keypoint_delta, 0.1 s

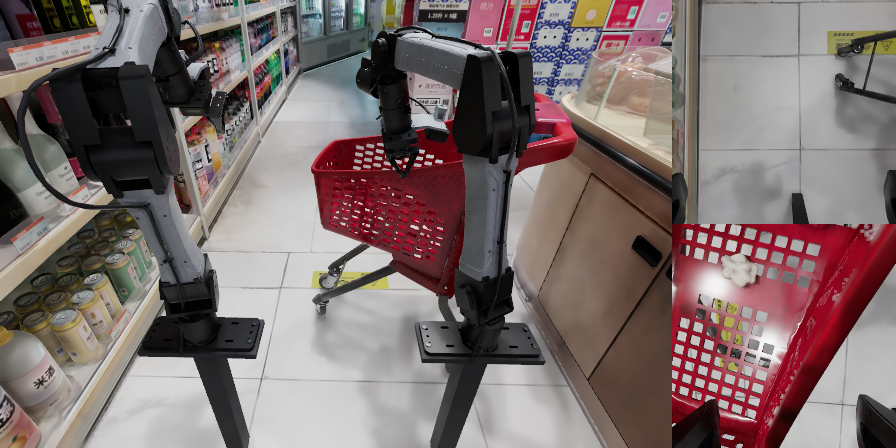R 145 329 735, 21 96 17, 0 17 -99, 67. L -285 238 713, 1 89 45, 100 0 -2, 98. Camera 971, 0 56 83, 100 1 0

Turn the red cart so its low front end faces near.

R507519507506508476502494487
